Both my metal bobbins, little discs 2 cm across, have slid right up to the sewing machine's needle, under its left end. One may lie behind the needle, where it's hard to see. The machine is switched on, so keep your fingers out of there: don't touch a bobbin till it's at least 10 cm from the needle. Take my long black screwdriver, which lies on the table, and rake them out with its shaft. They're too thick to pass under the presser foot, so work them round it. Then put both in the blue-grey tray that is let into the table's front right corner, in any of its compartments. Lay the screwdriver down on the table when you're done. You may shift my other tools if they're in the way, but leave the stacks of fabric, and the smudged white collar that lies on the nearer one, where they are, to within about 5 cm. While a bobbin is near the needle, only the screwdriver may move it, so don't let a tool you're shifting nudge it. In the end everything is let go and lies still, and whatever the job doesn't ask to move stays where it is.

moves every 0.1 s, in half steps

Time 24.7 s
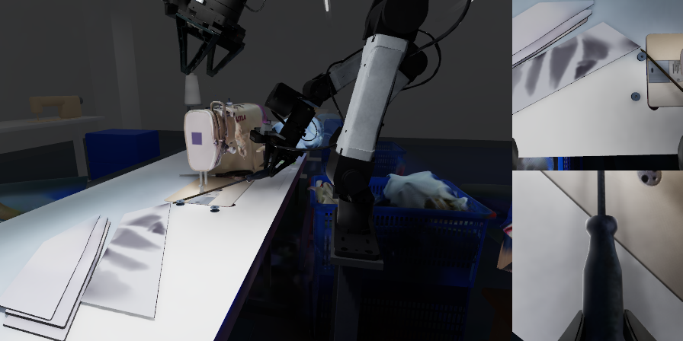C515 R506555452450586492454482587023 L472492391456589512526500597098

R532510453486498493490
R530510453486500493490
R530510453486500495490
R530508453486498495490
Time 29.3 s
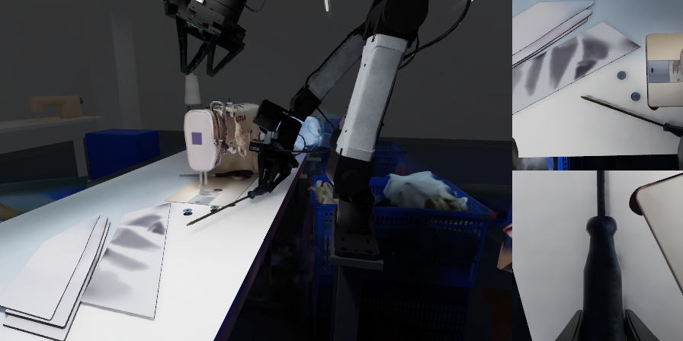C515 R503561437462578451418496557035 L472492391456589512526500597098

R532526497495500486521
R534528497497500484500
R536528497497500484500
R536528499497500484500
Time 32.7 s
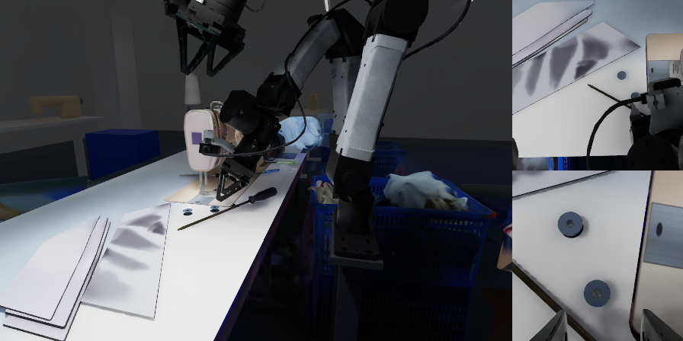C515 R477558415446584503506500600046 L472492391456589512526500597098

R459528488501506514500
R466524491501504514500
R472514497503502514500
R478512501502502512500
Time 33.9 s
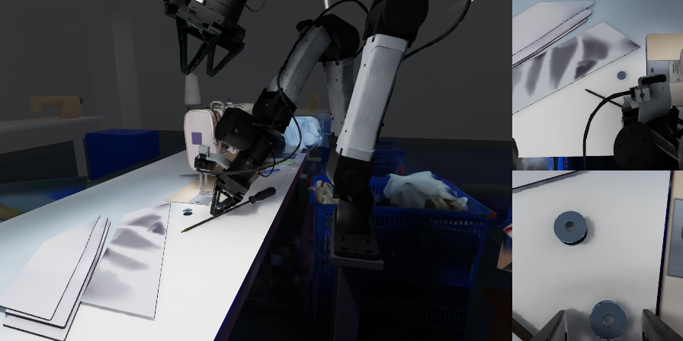C515 R474565413443582504507500600046 L472492391456589512526500597098

R492500504504502506500
R494500504
hold
hold
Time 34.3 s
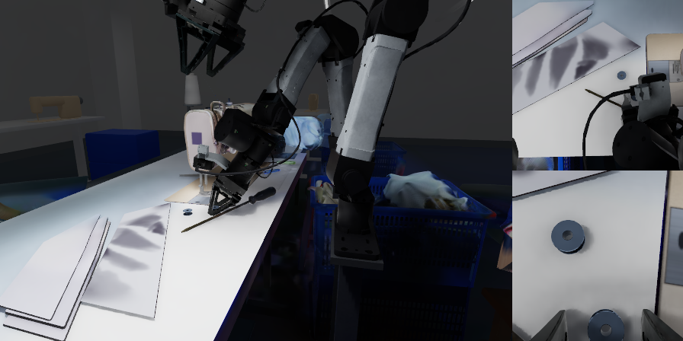C515 R473565414442581505508499600046 L472492391456589512526500597098

hold
hold
R502500500500500498460
R502500500500500498460
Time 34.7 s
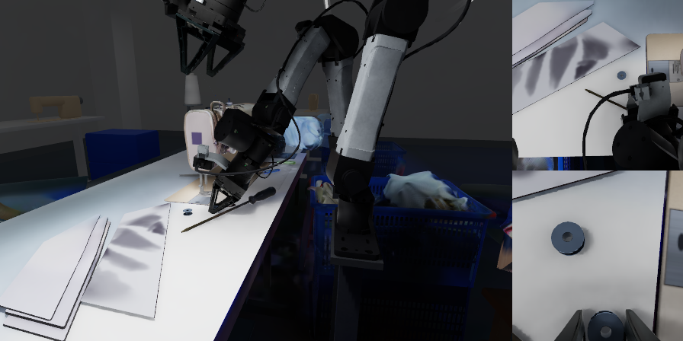C515 R473565414441581505508499600023 L472492391456589512526500597098

R504500500500500498475
R504500500500500498482
R504500500500500498482
R504500500500500498482
R514486507504500496490
R527474515506502492490
R547448530506506492490
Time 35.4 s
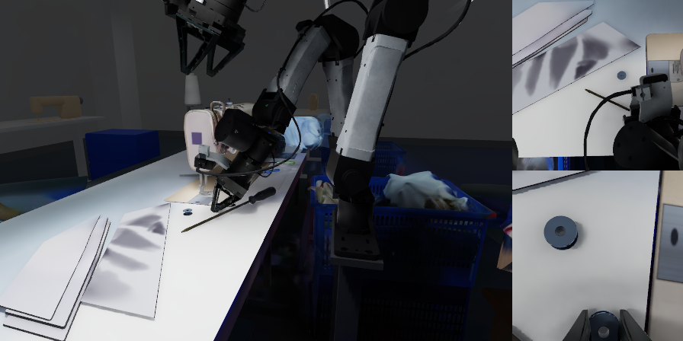C515 R475565416444582508508496600019 L472492391456589512526500597098

R562422542504512494490
R584414557498522504490
R607428574496532508490
R620462595498530504490
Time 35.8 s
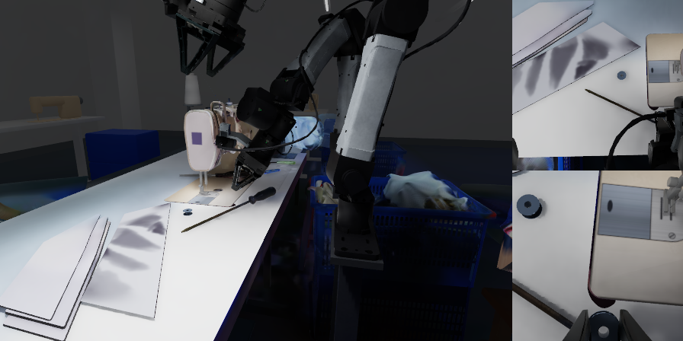C515 R488554424445582512516496599019 L472492391456589512526500597098

R614480608500522500490
R589488619500506500490
R569490621500492500490
R549492626498482500490
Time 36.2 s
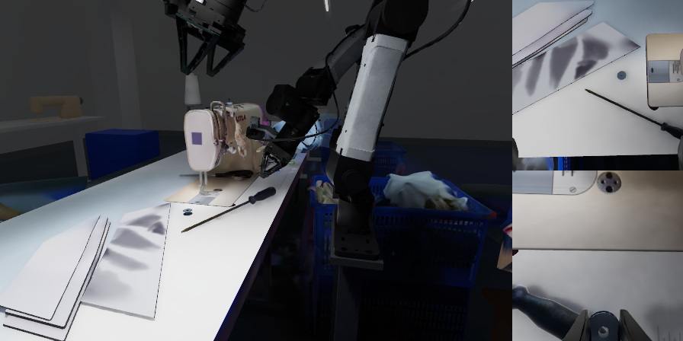C515 R502552444446582516523496597019 L472492391456589512526500597098

R543498618498472498490
R534498601498470500490
R529498585496468500490
R521496569496466504490
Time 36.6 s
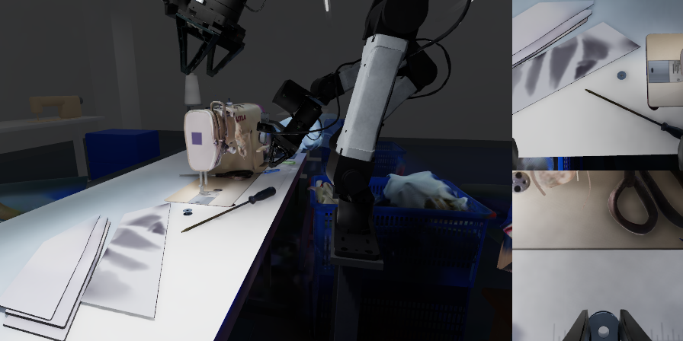C515 R509551467445582515524498597019 L472492391456589512526500597098

R513494566496468508490
R506492562498466512490
R503488566503466514490
R501484582505466516490
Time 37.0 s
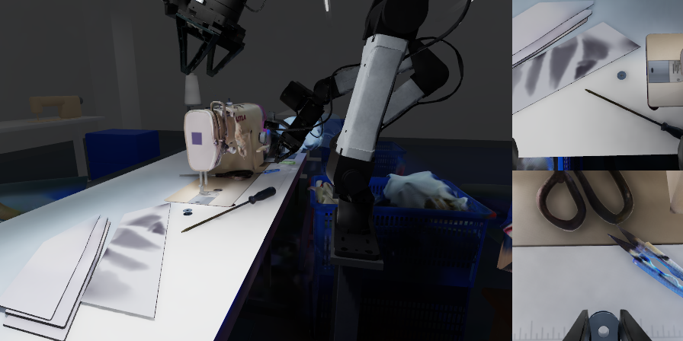C515 R514553483446583514525500597019 L472492391456589512526500597098

R498478598509468520490
R497468624513472522490
R496458646519474523490
R502460660519478521490
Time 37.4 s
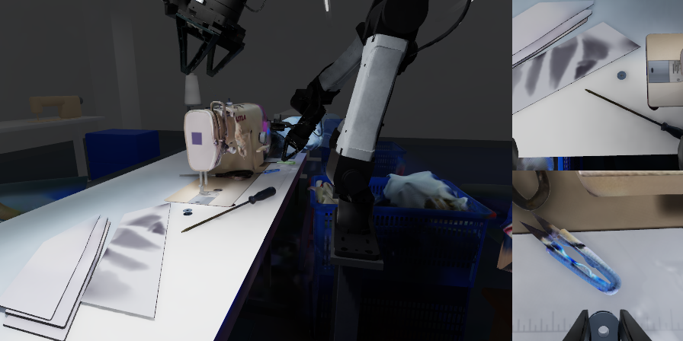C515 R521555504448585510526505596019 L472492391456589512526500597098

R510466664517482517490
R514468662515484517490
R516472658511488516490
R520478651507490514490
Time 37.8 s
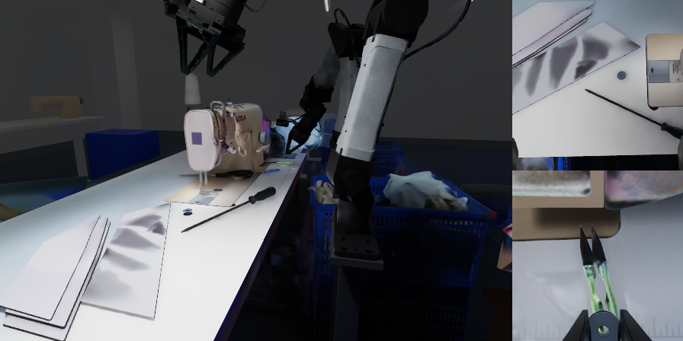C515 R527555532447584512526503596019 L472492391456589512526500597098

R521482643502490512490
R521484639500492512490
R519488635500494512490
R508504610504496512490
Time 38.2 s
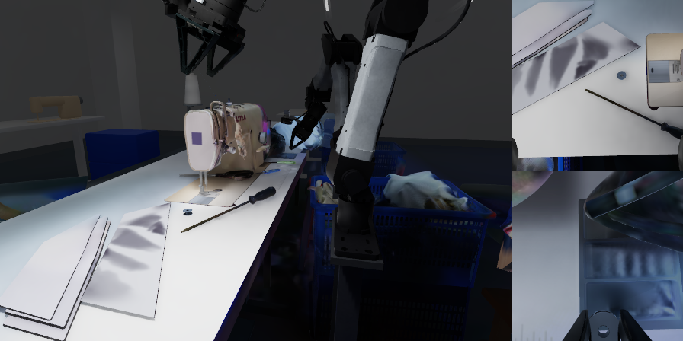C515 R533556558447583514526501596019 L472492391456589512526500597098

R499520584507496514490
R488532543505496514490
R481534527505496514490
R481522517506498512490
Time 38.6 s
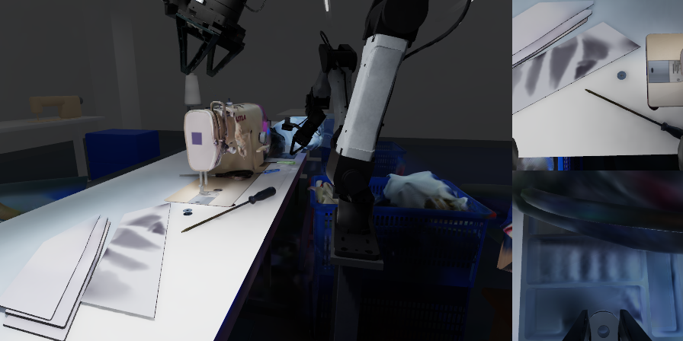C515 R534564565446583513526502596019 L472492391456589512526500597098

R480512511506498512490
R482508501502498512490
R484508497498498512490
R484506497498498512490
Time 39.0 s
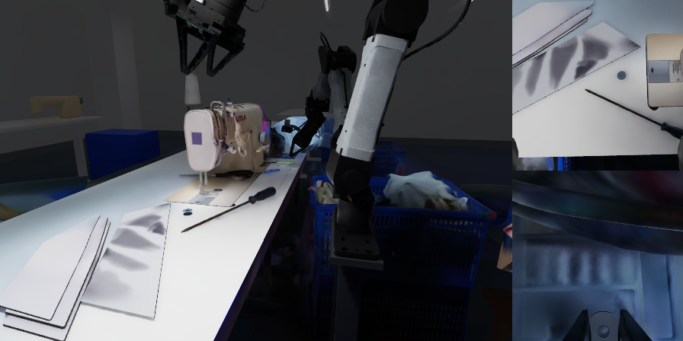C515 R534566566446583514526500596019 L472492391456589512526500597098

R484502495498498512490
R484498495498498512490
R484496497498498512490
R484496497498498512490
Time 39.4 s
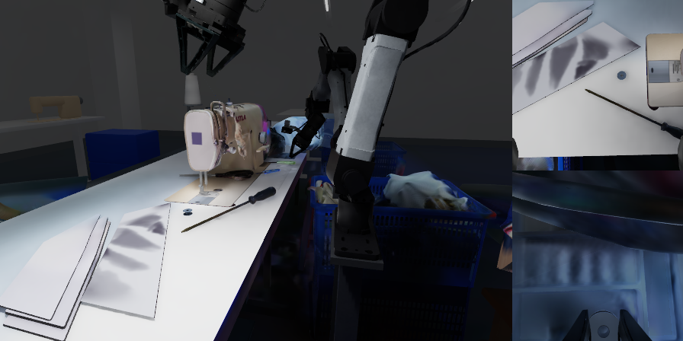C515 R533566566446583514526501597019 L472492391456589512526500597098

R484496497498498512490
R486496497498498510490
R490496496498498506490
R494498498
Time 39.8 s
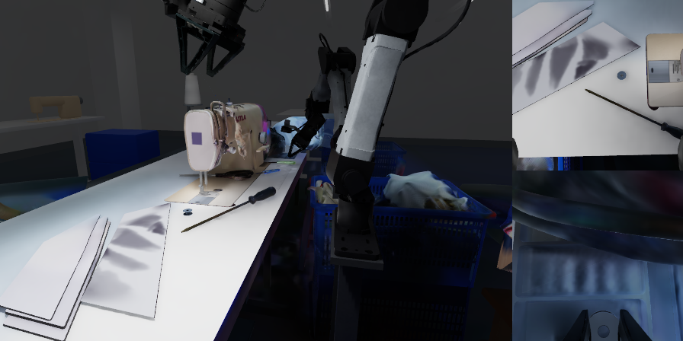C515 R532566565442581513525502597019 L472492391456589512526500597098

hold
hold
hold
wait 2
R500498500500500500514
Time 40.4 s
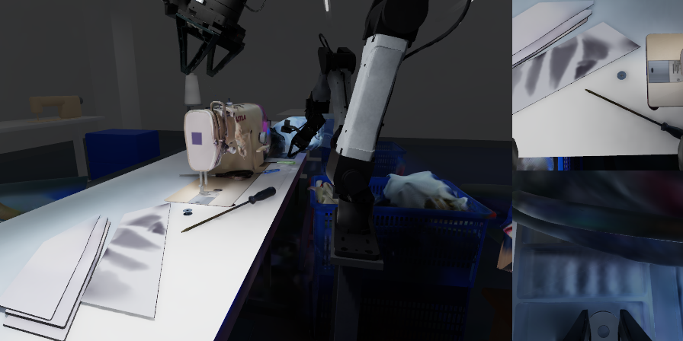C515 R532566565442580513525503597020 L472492391456589512526500597098

R500498502500500500511
R500498502502500500509
hold
hold
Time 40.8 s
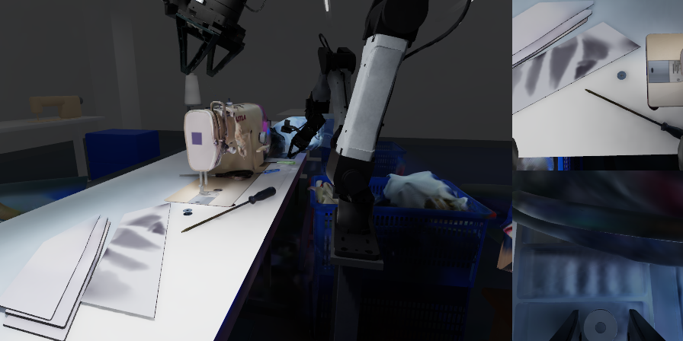C515 R532566565442580513525503597030 L472492391456589512526500597098

hold
R504484492498500500500
R507468484494500500500
R509442474
R507414472
R496406452510502500517
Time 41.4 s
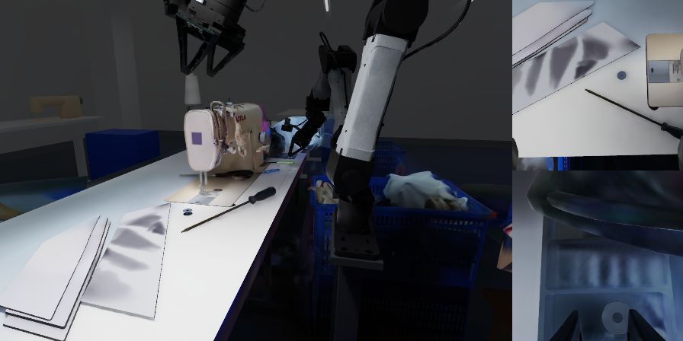C515 R532562561442581509525507596034 L472492391456589512526500597098

R485410433518504501517
R472440389514506501509
R461466367510506500500
R457482358506506498500
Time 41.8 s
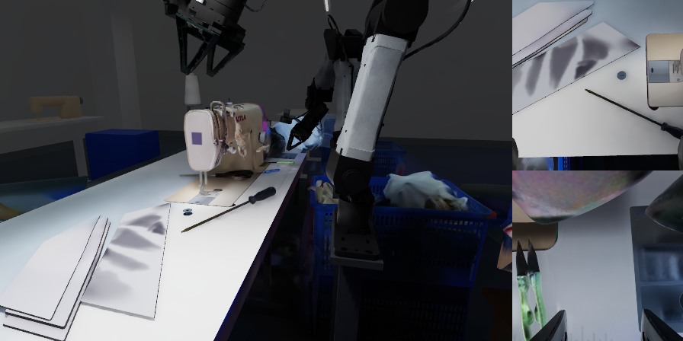C515 R528554540441580511526506596046 L472492391456589512526500597098

R461484359506510498500
R467484363504514496500
R471488363502518496500
R475494365502522494500
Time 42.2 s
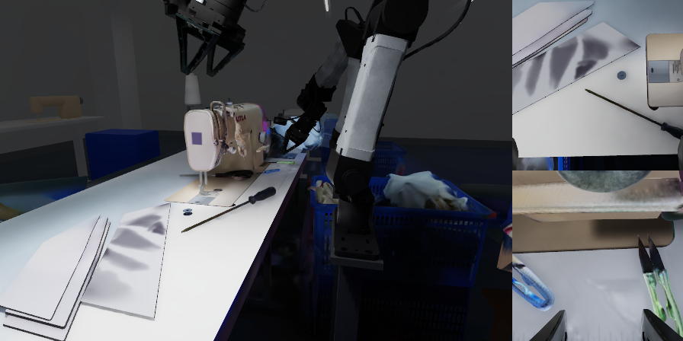C515 R521552513442581510526507596046 L472492391456589512526500597098

R479500365500526492500
R481500379502528492500
R484500393504532494500
R487502410504532496500
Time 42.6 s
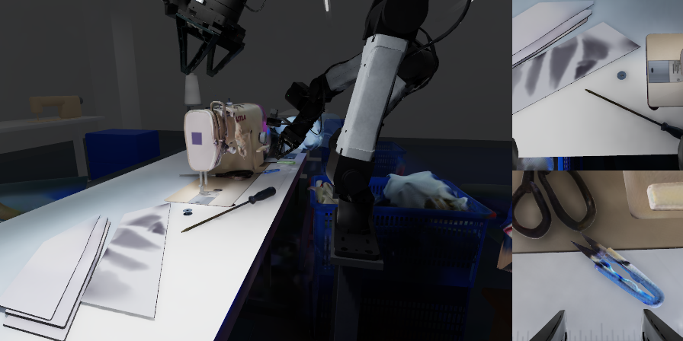C515 R514551489443582512526504597046 L472492391456589512526500597098

R489502426506534498500
R486498441506534502500
R482494447508534506500
R476490445506534510500
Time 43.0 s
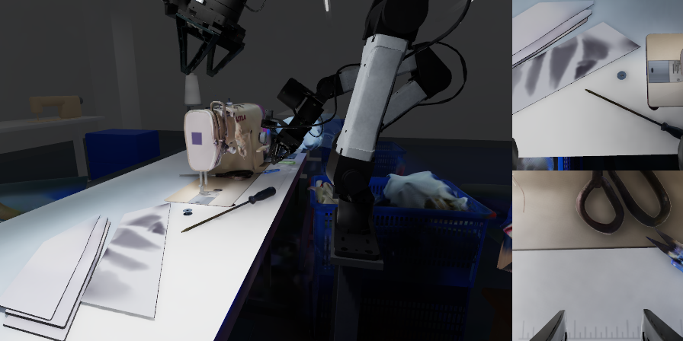C515 R510551471444582512525503597046 L472492391456589512526500597098

R470486441507534514500
R461482423505532516500
R446472408503532522500
R432460385499524526500
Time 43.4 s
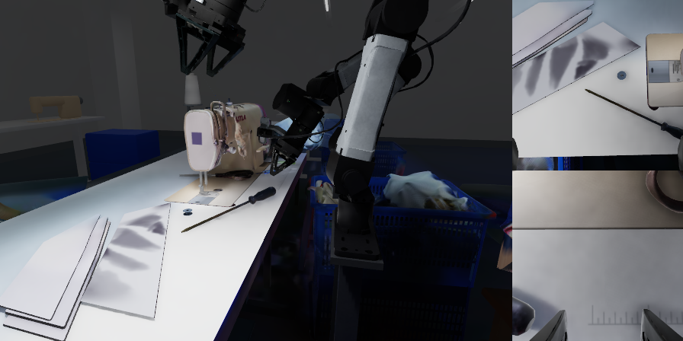C515 R509554453450585514524498597046 L472492391456589512526500597098

R421458369497520528500
R408460357495504526500
R398462352495490524500
R381466358495474522500
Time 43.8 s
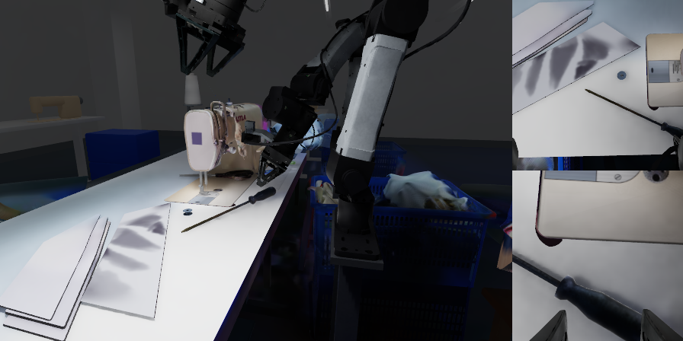C515 R498553429449585512518497598046 L472492391456589512526500597098

R371470365497464522500
R356474387497458520500
R346478406499456516500
R341484436497464516500
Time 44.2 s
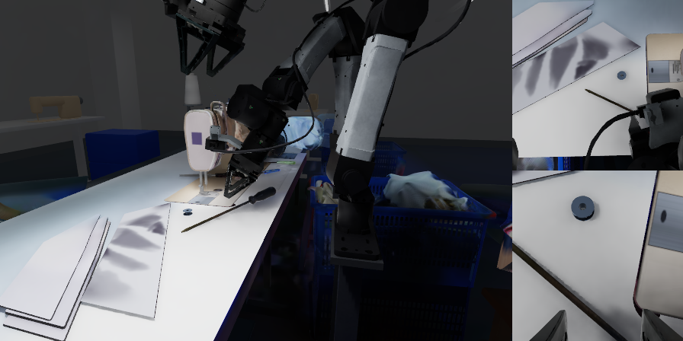C515 R478554412447585501500499600046 L472492391456589512526500597098

R344492458497472516500
R381510475497484518500
R411524483497494518500
R446528492499498516500
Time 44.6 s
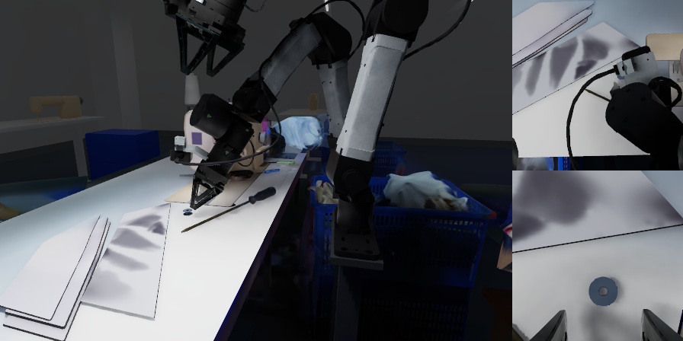C515 R463561409446584496493500600046 L472492391456589512526500597098

R460522496499502514500
R466510497499502514500
R472504501501502514500
R476502505502502512500
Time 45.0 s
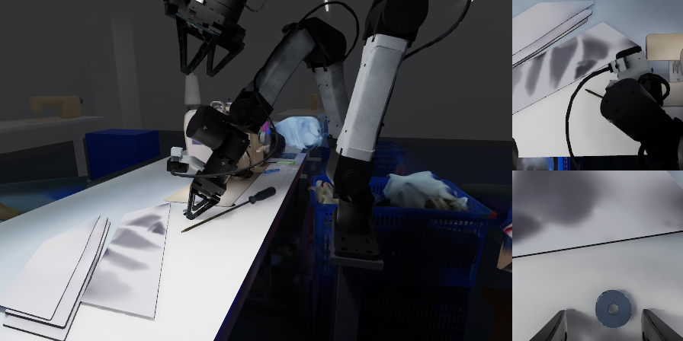C515 R461565408445584495492501600046 L472492391456589512526500597098

R480502507502502510500
R484502509502504508500
R484502511502504508500
R486502511504504508500
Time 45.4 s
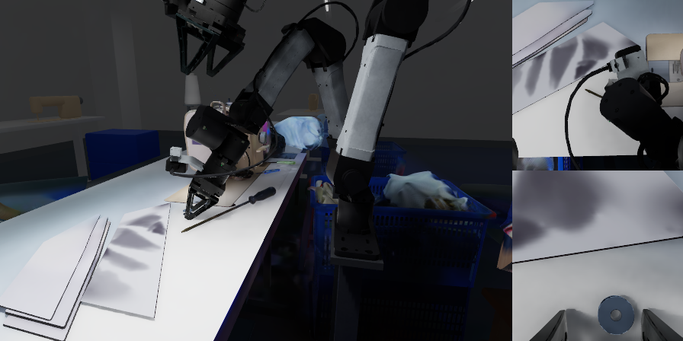C515 R461565408445583495492501600046 L472492391456589512526500597098

R486502511504504508500
R488502510504504508500
R488502510504504506500
R490502512504504506500
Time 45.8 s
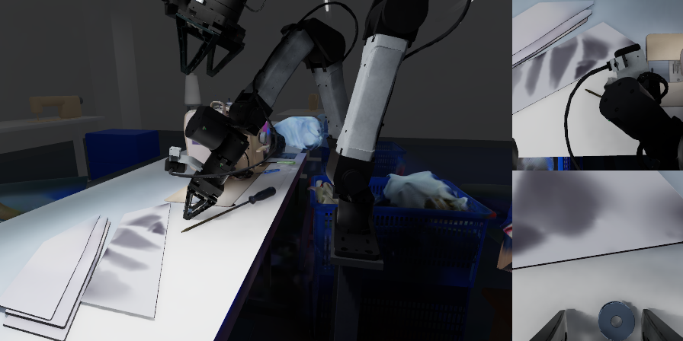C515 R460565408443582495493501600046 L472492391456589512526500597098

R494502510504502504500
R496502510
R496502510
R498502508
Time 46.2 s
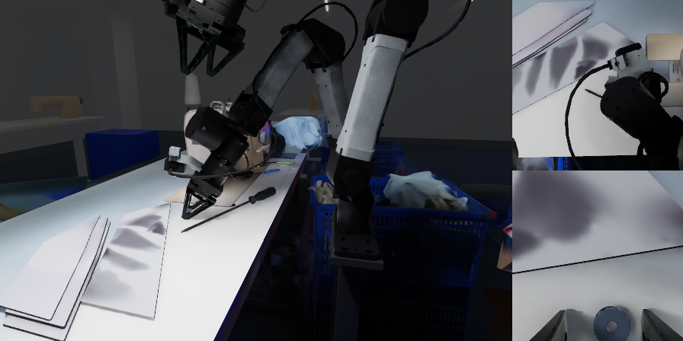C515 R459565408442581496493500600046 L472492391456589512526500597098

R500502506
R502502504
R502502502
R504502502
R504502502
R504502502
R504502502
R504502502
R504502502
R504502502
R502502502
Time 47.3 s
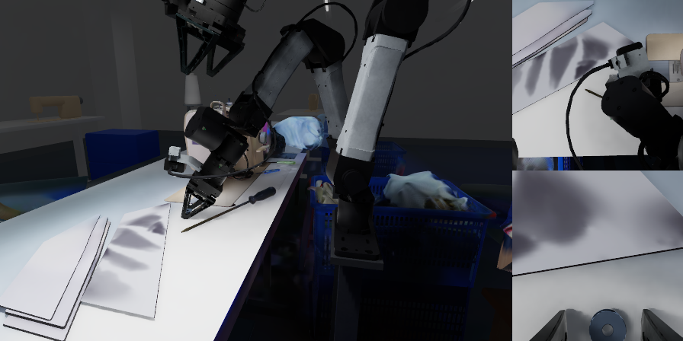C515 R458565409441581496494500600046 L472492391456589512526500597098

R504502502500500498460
R502502502500500498460
R504504502500500498475
R504502502500500498482
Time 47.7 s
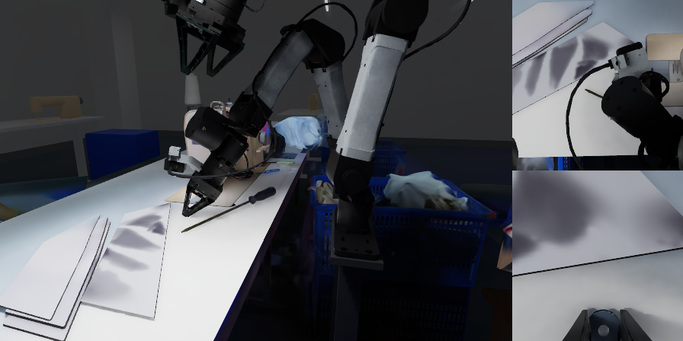C515 R458565409441581496493500600019 L472492391456589512526500597098

R504502502500500498482
R502502502500500498482
R514490505502502496490
R526476511504502492490
R549450518506508492490
R565422522504512494490
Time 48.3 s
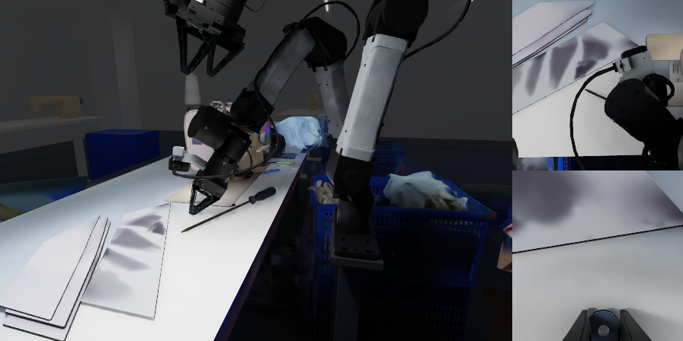C515 R464564412447584501495496600019 L472492391456589512526500597098

R589414527498526504490
R603406520491536516490
R617424536491540518490
R618440554491542518490
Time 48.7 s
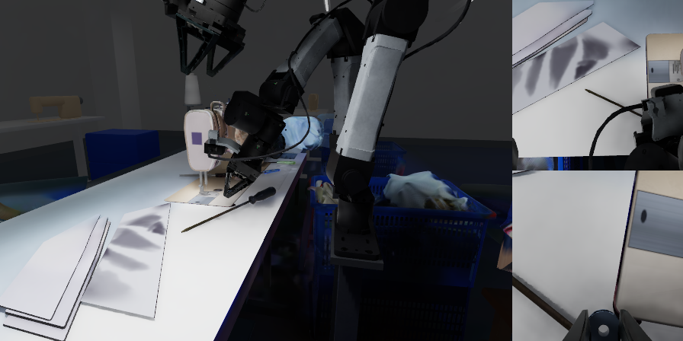C515 R483556418448585510507493600019 L472492391456589512526500597098

R605454580493538514490
R594462596492534512490
R572466605492520510490
R556470608492506510490
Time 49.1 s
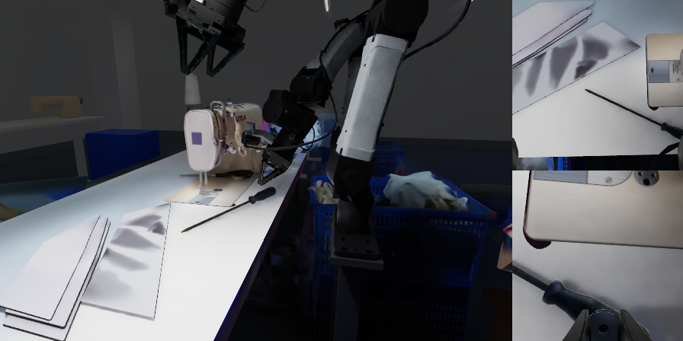C515 R501554436449584518520492598019 L472492391456589512526500597098

R538476615492492508490
R530480609492478506490
R520480595492472506490
R513480582490468508490
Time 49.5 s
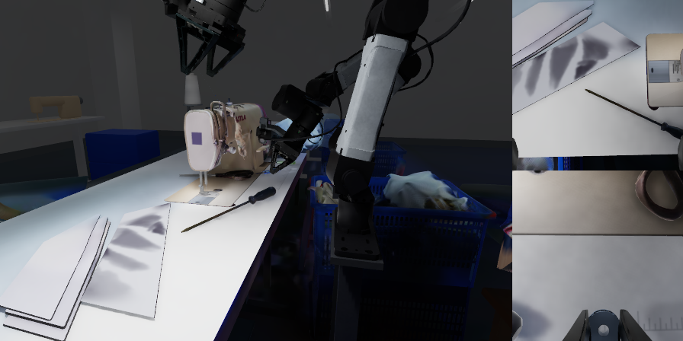C515 R509554460449584517524495597019 L472492391456589512526500597098

R505478568492468510490
R498476560493468514490
R492472556497466518490
R486468561499466522490
